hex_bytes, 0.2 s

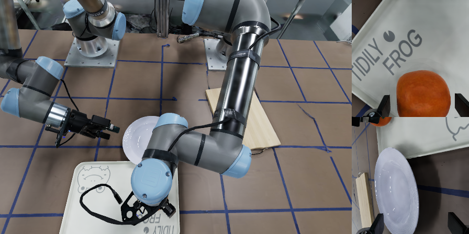R -196 642 286, 81 59 -5, -59 81 4, 88. L -25 660 69, 0 100 1, -70 -1 71, 87. Camera 710, 5 87 50, 100 -6 0

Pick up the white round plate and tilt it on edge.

8008008008008008000027FD807774800800800015
